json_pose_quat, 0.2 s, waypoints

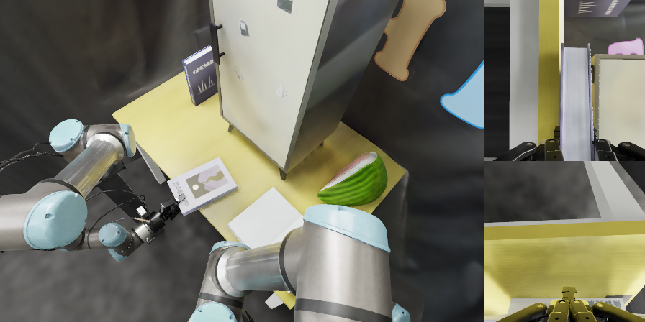R 358 -457 59, 3 72 -69, -100 4 0, 0. L 182 74 19, 100 1 0, 0 0 100, 30. Camera 63 -415 1064, 35 38 -86, 73 -68 0
{"right": {"position": [0.358, -0.457, 0.059], "rotation": [0.283, -0.639, 0.663, 0.270], "gripper": 0.000}, "left": {"position": [0.182, 0.074, 0.019], "rotation": [0.496, 0.497, 0.505, 0.502], "gripper": 0.030}}

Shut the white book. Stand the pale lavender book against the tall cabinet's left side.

{"right": {"position": [0.360, -0.421, 0.127], "rotation": [0.253, -0.650, 0.674, 0.242]}, "left": {"position": [0.184, 0.075, 0.019], "gripper": 0.000}}
